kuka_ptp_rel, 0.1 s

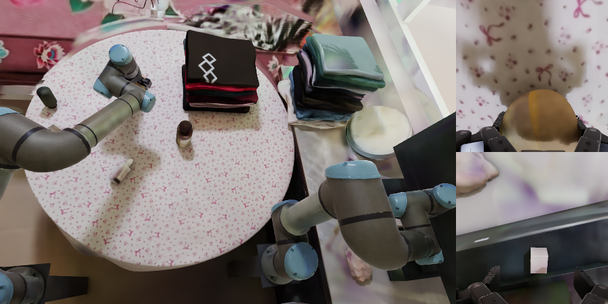R joints 1 -92 122 -139 -96 16, 112 -964 166, -9 -33 -94, 96 -26 0, 87. L joints 58 -32 55 -133 -87 -8, 844 103 8, 31 -13 -94, 39 92 0, 75. Camera -8 2 1128, 39 -24 -89, -10 -97 21

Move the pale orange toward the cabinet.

R: GRIP(87.3)
L: PTP_REL {A1 -0.04, A2 -0.17, A3 0.08, A4 -0.15, A5 0.05, A6 -0.02}
L: GRIP(35.6)
